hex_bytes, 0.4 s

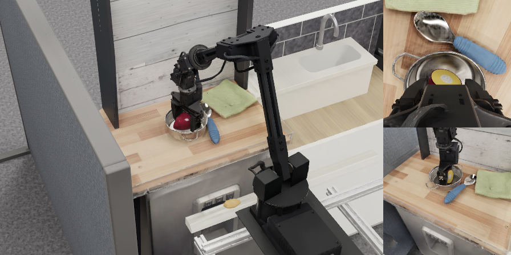R -12 973 1122, 1 100 0, 68 -1 -73, 51. Camera 1002, 0 66 75, 100 0 0

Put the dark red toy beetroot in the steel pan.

7F78285DF7F97FF800197
